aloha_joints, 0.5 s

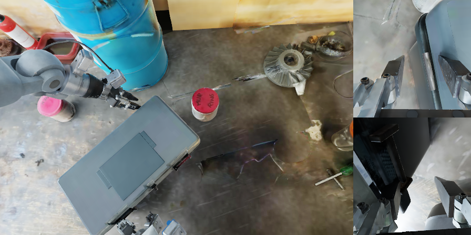R joints -76 48 -23 114 125 2 35, 153 33 127, 14 63 -77, -70 -48 -52, 43. L joints -19 -71 104 -59 -99 18 31, 543 0 178, 2 -56 -83, -80 -50 33, 42. Camera 293 -206 837, 29 10 -95, 2 -99 -10
[-0.335, -1.237, 1.812, -1.031, -1.723, 0.312, 0.536, 0.42, -1.333, 0.843, -0.396, 1.984, 2.174, 0.040, 0.603, 0.42]

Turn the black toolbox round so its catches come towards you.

[-0.338, -1.238, 1.810, -1.042, -1.725, 0.307, 0.539, 0.45, -1.337, 0.842, -0.388, 1.996, 2.177, 0.042, 0.592, 0.46]
